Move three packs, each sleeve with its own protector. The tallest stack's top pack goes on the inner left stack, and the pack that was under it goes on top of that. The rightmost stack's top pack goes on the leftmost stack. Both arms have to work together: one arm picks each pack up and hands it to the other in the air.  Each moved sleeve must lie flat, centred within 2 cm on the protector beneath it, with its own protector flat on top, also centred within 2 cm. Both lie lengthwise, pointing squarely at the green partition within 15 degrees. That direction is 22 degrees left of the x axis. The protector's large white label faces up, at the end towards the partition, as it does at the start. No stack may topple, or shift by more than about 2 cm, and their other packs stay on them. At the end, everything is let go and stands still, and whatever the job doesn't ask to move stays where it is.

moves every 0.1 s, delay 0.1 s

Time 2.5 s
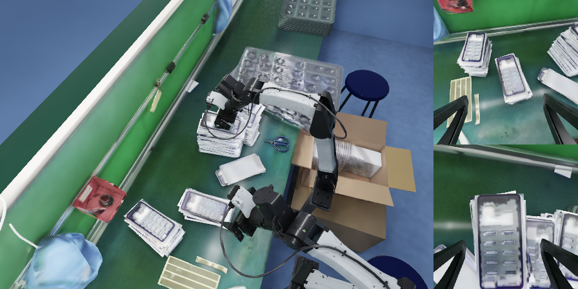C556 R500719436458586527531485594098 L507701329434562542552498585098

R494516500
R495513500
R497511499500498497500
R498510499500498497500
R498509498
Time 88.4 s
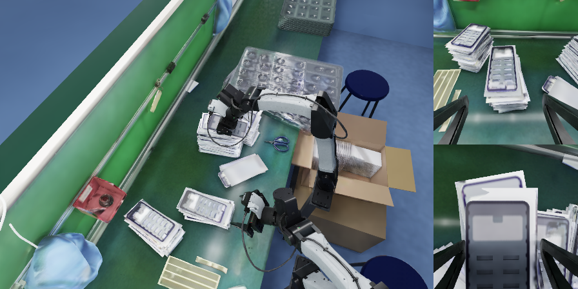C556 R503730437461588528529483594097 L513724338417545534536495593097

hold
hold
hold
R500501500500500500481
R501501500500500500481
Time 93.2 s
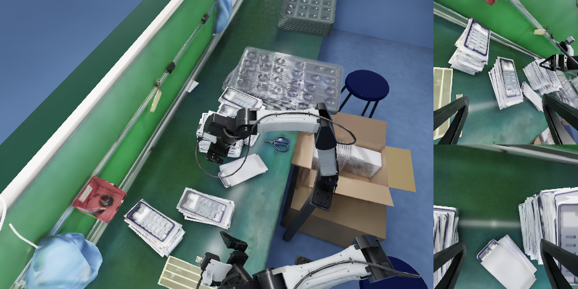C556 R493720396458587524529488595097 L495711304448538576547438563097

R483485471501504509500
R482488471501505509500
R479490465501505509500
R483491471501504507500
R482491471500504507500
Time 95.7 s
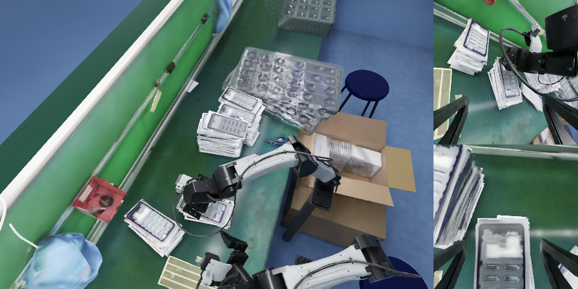C556 R473733353447581524534494594097 L495711305448538576546438563097

R493505500502502503500
R495502500501502503500
R495500500501502503500
R496500500501502503500
R496499500501502503500
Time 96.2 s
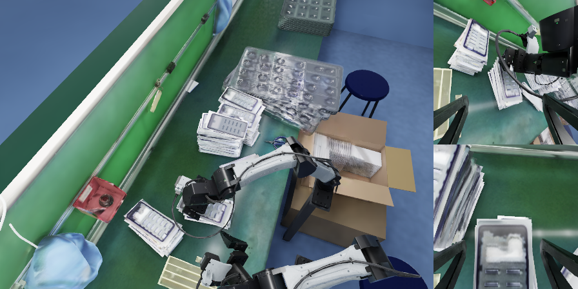C556 R472735353447581525534494594097 L495710305448538576547438563097

R496500500501502502500
R498500500
hold
R499498498
R499496498
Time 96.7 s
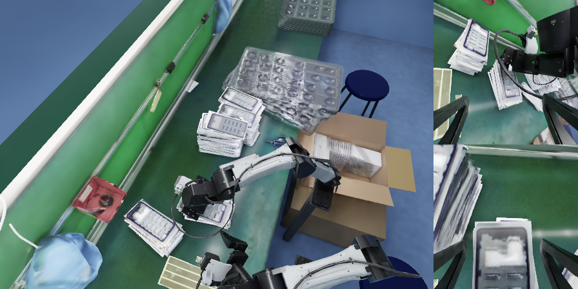C556 R471736353446580527536493593097 L495710305448538576547438563097

R499497499
R499497500
R499497500
R499497500
R499497500
hold
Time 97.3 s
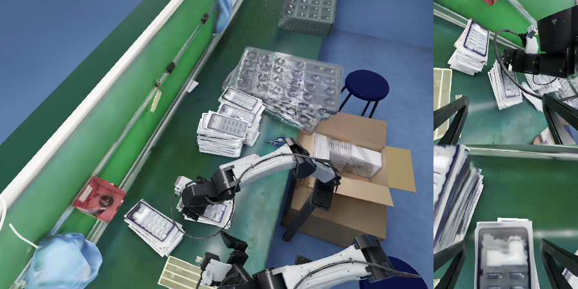C556 R471735353446580526536493593097 L495710305448538576547438563097

hold
hold
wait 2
R501504501501499500492
R501507500501499500492
R501510501
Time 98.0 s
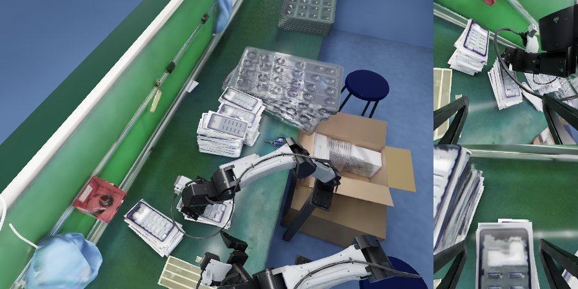C556 R471735353445580526536494593092 L495710305448538576547438563097

R501512501
R500509501
R500507501
R500507501
R501507502
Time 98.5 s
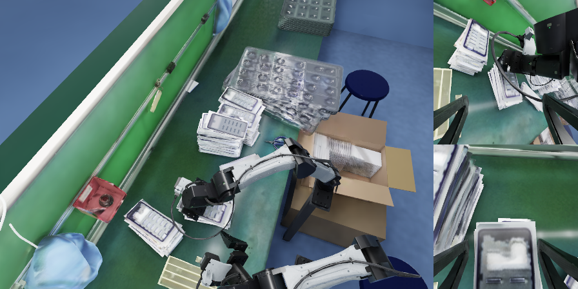C556 R470738353445579526536494593090 L495710305448538576547438563097

R501505502
R501503502
R501503502
R502504502
R502502502
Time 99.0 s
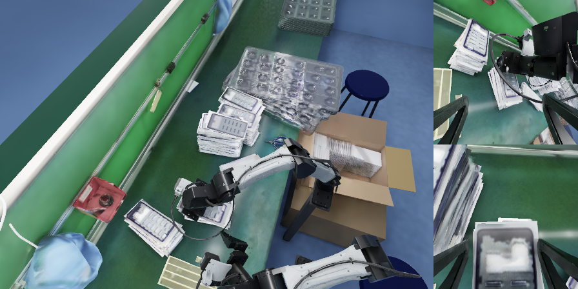C556 R470739353445579526536494593090 L495710305448538576547438563097

hold
hold
R502499500
R502498500
R502498500
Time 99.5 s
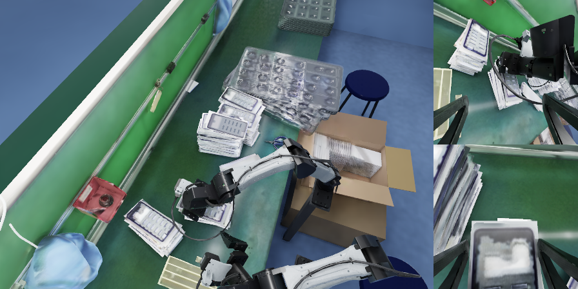C556 R470740353445579527535493593090 L495710305448538576547438563097

R502498500
R502499500
R502498500
R502499500
hold
R502499500
R501499499
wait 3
R500498500
R500498500
R499498499
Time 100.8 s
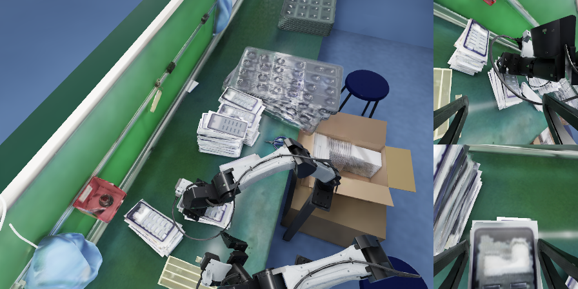C556 R471740353445579527535493593090 L495710305448538576547438563097

R499497499
R498497499
R498498500
R498498500
R497498500
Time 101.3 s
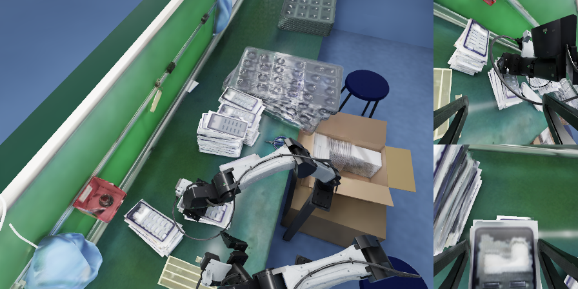C556 R471740353446580527535492593090 L495710305448538576547438563097

R497498499
R497498499
R497498499
R497499500
R498499500
R498499500
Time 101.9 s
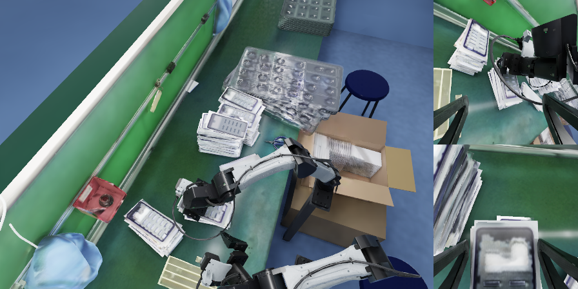C556 R471739353446580526535493594090 L495710305448538576547438563097

R498499500
R498499500
R498499500
hold
hold
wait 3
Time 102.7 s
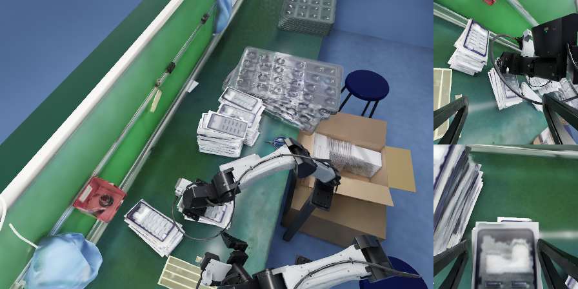C556 R471739353445579526535493594090 L495710305448538576547438563097

R500500500500501500481
R500501501500501499481
R500501501500501499490
R501503501
R503506501
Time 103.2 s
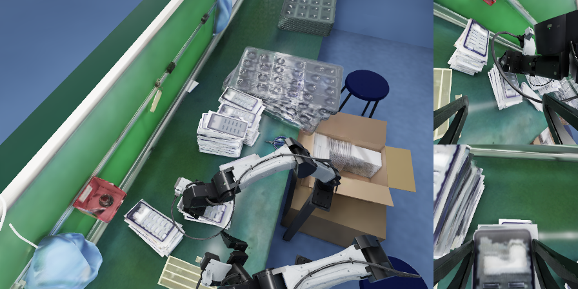C556 R470737352444579526535494593075 L495710305448538576547438563097

R503507501
R502506501501500498507
R501505501
R500505500
R500505500
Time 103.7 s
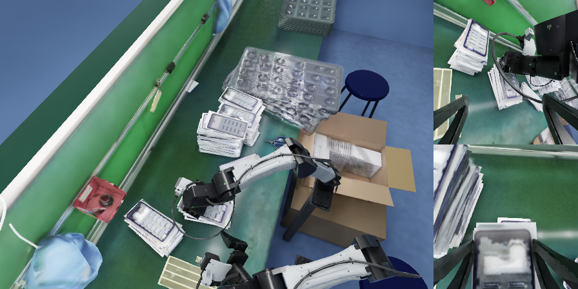C556 R471738353445579526535494593075 L495710305448538576547438563097

R500504500
R500502501
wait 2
R499499500
R498497500
R495496502
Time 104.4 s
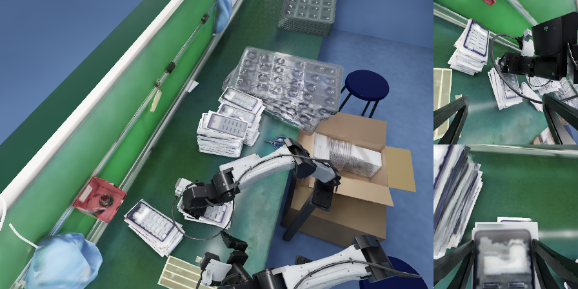C556 R471739353446580526535493593075 L495710305448538576547438563097

R492496503
R490496504
R488498507
R489499509
R490500508
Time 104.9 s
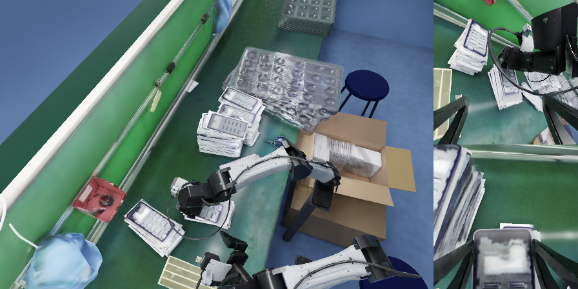C556 R467737353445579526536494593075 L495710305448538576547438563097

R493501506
R494501504
R495501504
R495501503
R496502503
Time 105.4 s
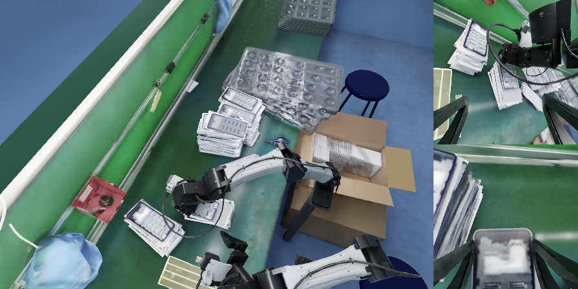C556 R463737355445579528537493593075 L495710305448538576547438563097

R497503502
R498503501
R499502500
hold
hold
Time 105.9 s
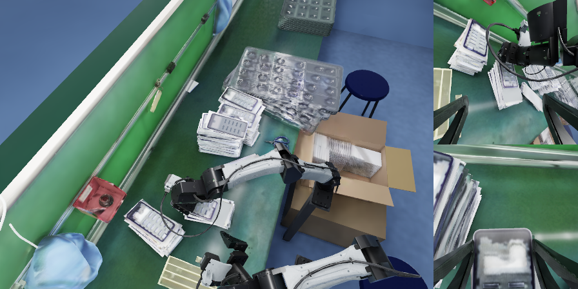C556 R462738356445579528537492593075 L495710305448538576547438563097

hold
R500500499498498499514
R500500499498499500508
hold
hold
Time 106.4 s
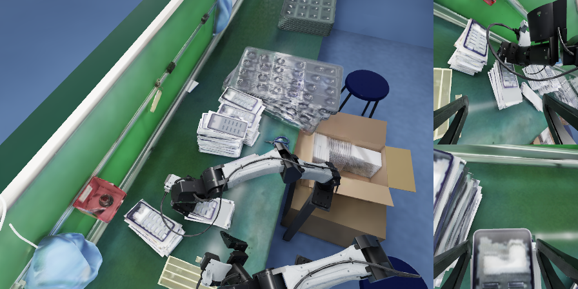C556 R462738356446580527536493593085 L495711305448538576547438563097

hold
hold
hold
R498500501
R495500502
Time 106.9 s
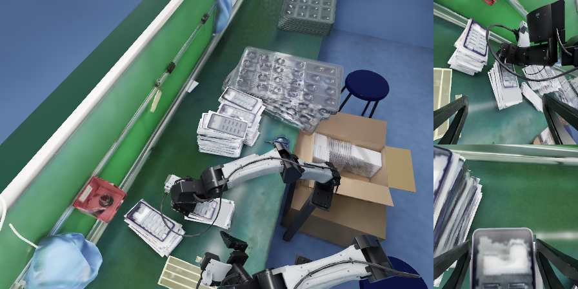C556 R462739356446580526535493593084 L495711305448538576547438563097

R495500502
R496500501
R496500500
R496500499
R497500499
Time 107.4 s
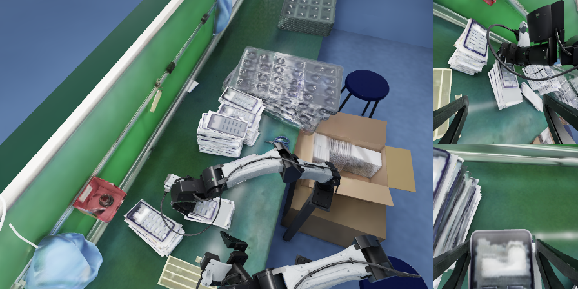C556 R462739357446580526536494593084 L495711305448538576547438563097

R497500499
R497500499
R497501500
R498502500
R500503500
R501503500
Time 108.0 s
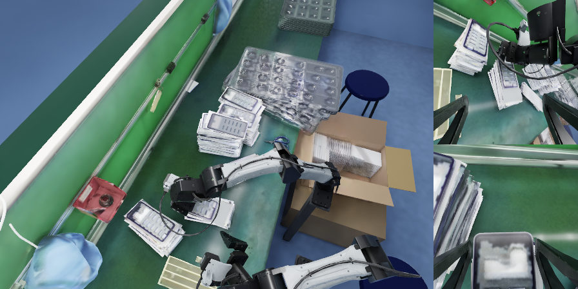C556 R461738356445579526536494593084 L495711305448538576547438563097

R501501500
hold
hold
R501500500501500499487
R501500501501500499487
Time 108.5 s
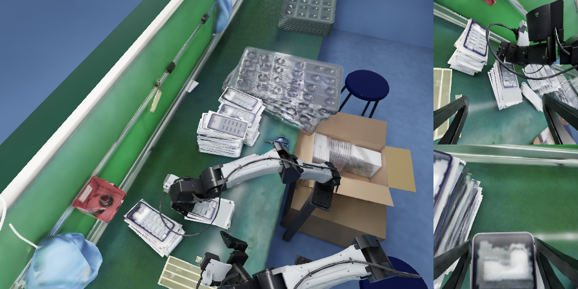C556 R461739356445580526535494593081 L495711305448538576547438563097

R501500501501500499493
R502501501501500499495
R501501501500500499495
R501500501500500500495
R501500501500500500505
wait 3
R501493500
R501486500
R501473503496500502500
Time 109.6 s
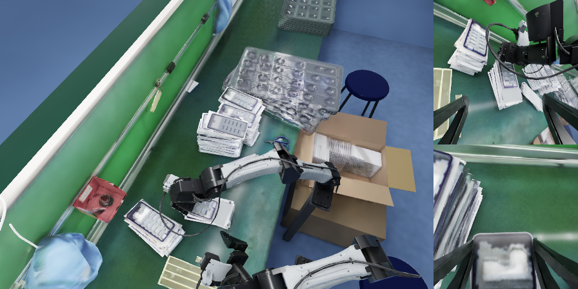C556 R461739356446580526535494593075 L495711305448538576547438563097

R500461505492501504500
R502461510485501507500
R504456513480502510500
R504453513475503513500
R498442509472503519500
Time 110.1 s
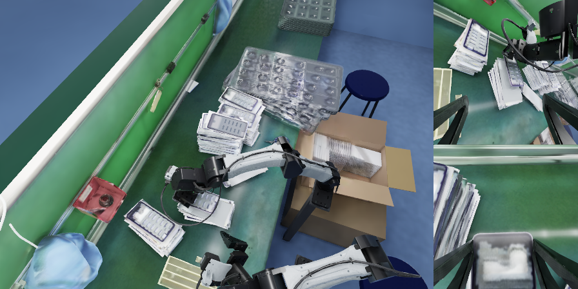C556 R463734361447582519537503593075 L495711305448538576547438563097

R493442503471503522500
R493449500470502522500
R491456498470502521500 L500500505503500498500
R491460498470501521500 L500500510506500496500
R490460499471501521500 L501499519511499493500
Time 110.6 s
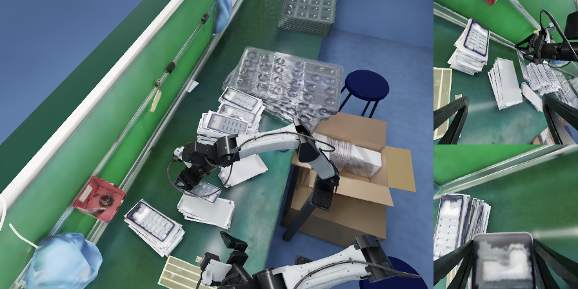C556 R465725368435576499541536584075 L495711305448538577546437562097

R490459499471501522500 L501496527515498491500
R490456498471502523500 L501492533518498489500
R490455498471501523500 L498489533520496488500
R490454498471501524500 L495488533521495487500
R491454499471501524500 L494488532521494487500
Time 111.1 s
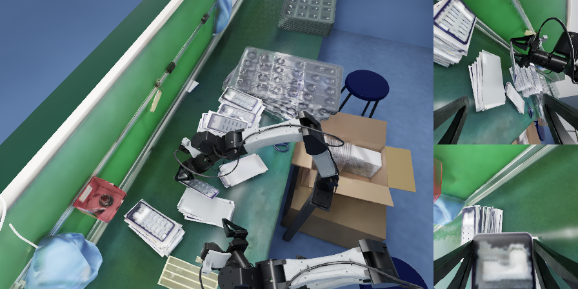C556 R464725371425563482539565565075 L498713317455531584535420548097

R492454500471501524500 L492486532522493487500
R492452500471501524500 L491484532522492488500
R492450500472501525500 L491483532522492488500
R494449501473501525500 L490484531522492488500
R495450498480499522500 L488484519517492492500
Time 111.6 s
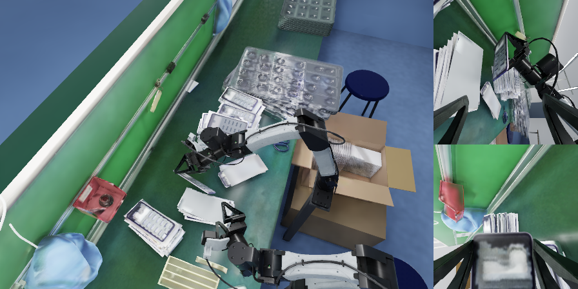C556 R463725375415543471531587538075 L500713332458519589516405528097

R496450498482499521500 L488484516516492493500
R496452498483499520500 L490484515515492495500
R499459499484499517500 L491488516514493495500
R500464500487499515500 L493490513512495495500
R499468500489499513500 L491489509511494497500
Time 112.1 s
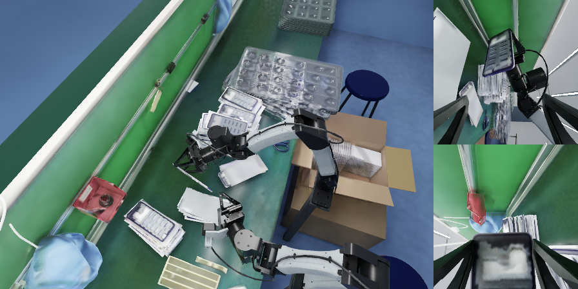C556 R462719376409524468519597518075 L499712341457510590504401513097

R500472499490498512500 L492488507510494498500
R500476499491498511500 L494491508509495498500
R500481499492498510500 L494492507508496498500
R500484499492498509500 L494492507508496498500
R500487499492498508500 L495493507508496498500
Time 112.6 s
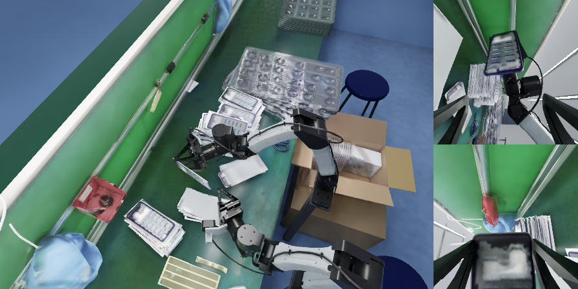C556 R462714377406513467511599508075 L499711345455504589498400504097

R500490499494498506500 L495493505506496499500
R500492498496498505500 L495494502504496500500
R500492498498498504500 L494494499503496501500
R500493497498498504500 L495494499502497501500
R500494497499498504500 L496495499502498501500
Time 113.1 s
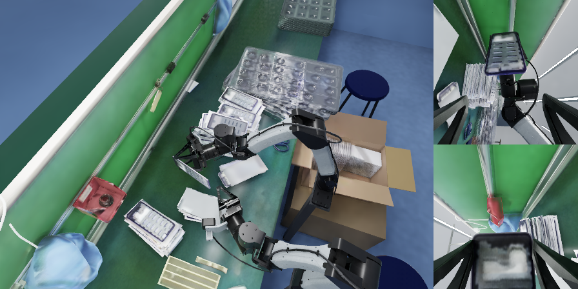C556 R462712378406508467507600503075 L499710347454502589496400500097

R500495497499498503500 L496496499502498501500
R500498498 L496496499
L497497500
L498498500
hold
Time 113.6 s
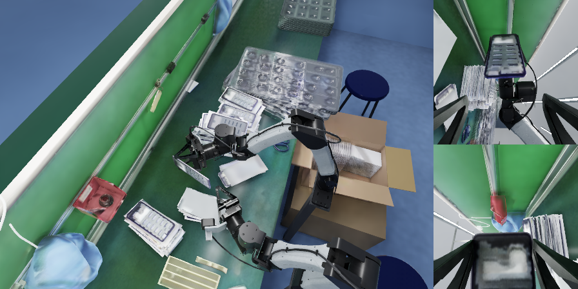C556 R462711377406504465504600501075 L498710346452500588497400498097

hold
hold
hold
L494501507501499500500
L489502514501498499500
L484500520
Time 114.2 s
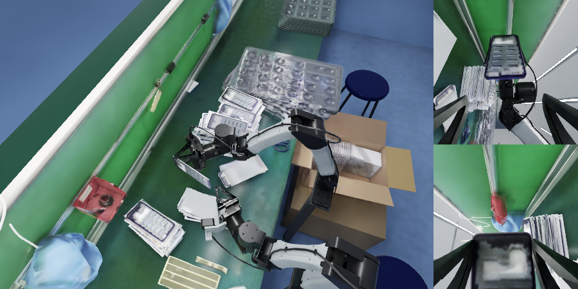C556 R462711377407504465504600501075 L497711347452500588496400498097

L482493520502498502500
L482488516502498504500
L487490510502498503500
L490491508501498502500
L491492508
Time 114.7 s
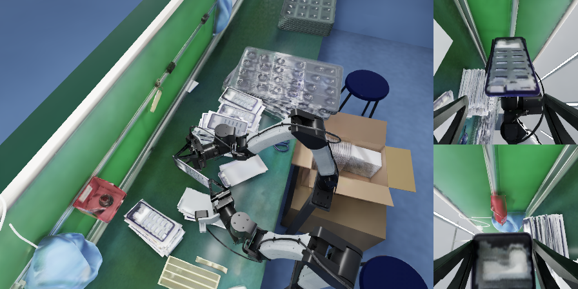C556 R462711377407504465504600501075 L492712354451501587495400498097

L491493509
L491495508
L492497507
L492497507
L492496508
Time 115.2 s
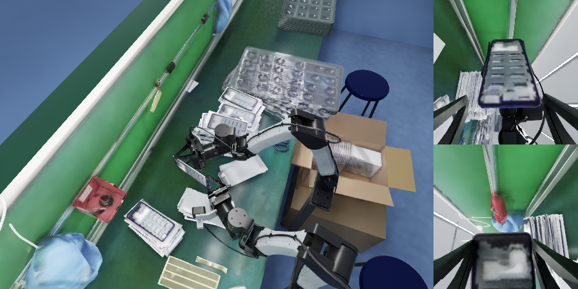C556 R462711377407504465504600501075 L489711357450500587495400498097

L494496506
L496495504
L497496502
L497496502
L498496502
L498496502
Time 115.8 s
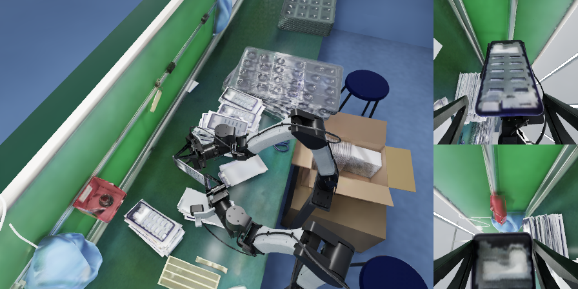C556 R462711377407505465504600501075 L488711358450500587495400497097

L498498501
hold
hold
hold
hold
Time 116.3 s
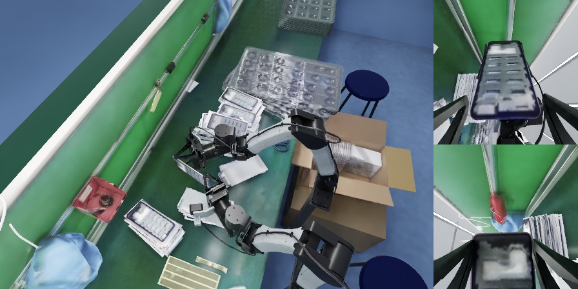C556 R462711377407505465505600501075 L487710359450499587496400497097

hold
L500500500500500500473
L500500500500500500473
L500500500500500500484
L500501500500500500495
L500500500500500500495
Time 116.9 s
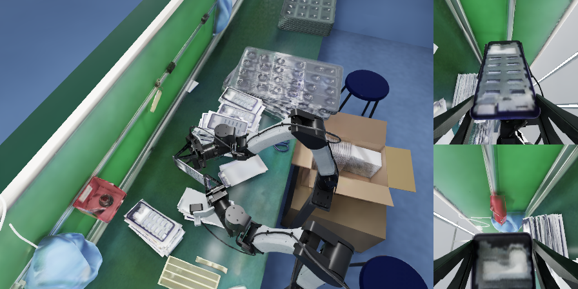C556 R462711377407505465505600502075 L487710359450499587496400497076

L500500500500500500495
L500500500500500500505
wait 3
R500499500500500500523
R500499500500500500523
R500499500500500500514
hold
hold
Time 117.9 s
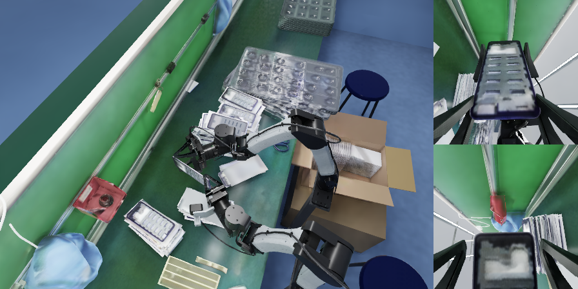C556 R462711377407505465505600502097 L487710359450500587496400497076

hold
R510499504
R519498508
R531497516505499498500
R537483520511497498500
R533470521517495498500 L501500499498500502500
R528470518521493496500 L502500497495499504500
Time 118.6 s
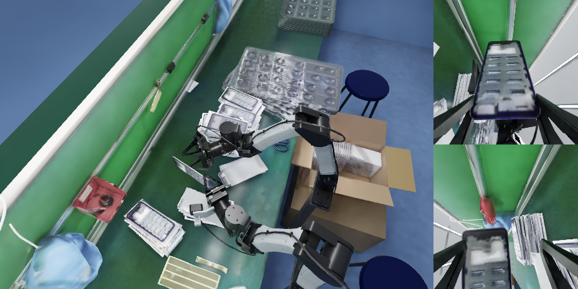C556 R469716384407514467513599505097 L487710359450500587496400497076

R523482514523492492500 L505502495489498507500
R518491513523491488500 L507502493485497510500
R517494513523491487500 L509501490481496512500
R518493514524491487500 L510505490478496513500
R520492514524492487500 L509511489476495513500
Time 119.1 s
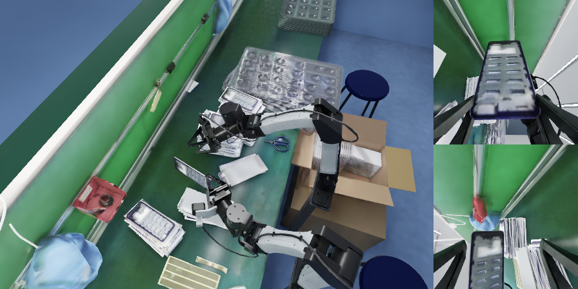C556 R475712393411533468523592532097 L489710357448506585505401511076

R520491514524492487500 L509514488475495513500
R520492515524493487500 L508516488474494513500
R520494518524493486500 L508516487473494513500
R520500520524494485500 L508516486473494513500
R519506521524494483500 L507517485473494513500
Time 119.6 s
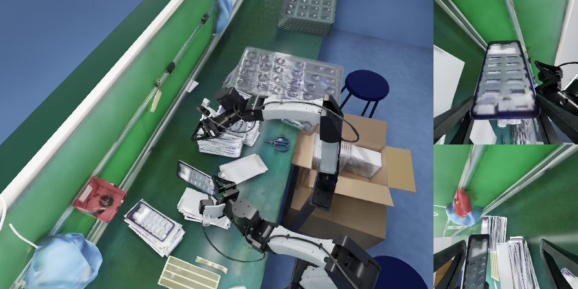C556 R479706401419553473529575559097 L492712354441520578520410538076

R519513521524495481500 L506516485474494513500
R520513522524495481500 L506517485474494513500
R521511523524495481500 L505518484474494513500
R522508525524496482500 L505519483473493514500
R523507526524496483500 L505521482473493514500
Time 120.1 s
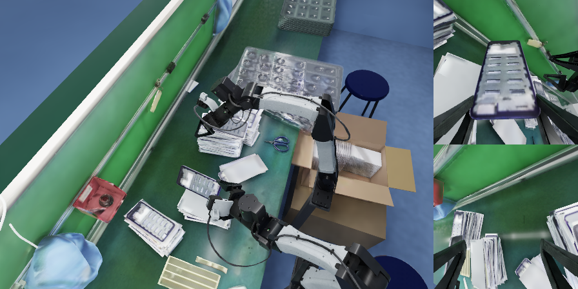C556 R483706409431572487536549580097 L495715352433530568531429563076

R524508526524496483500 L505523481473493513500
R524508528524496483500 L504525480473493513500
R524507529524496483500 L504524480473493514500
R527508533524496483500 L504525481473493514500
R530509535524496483500 L503525481474492514500
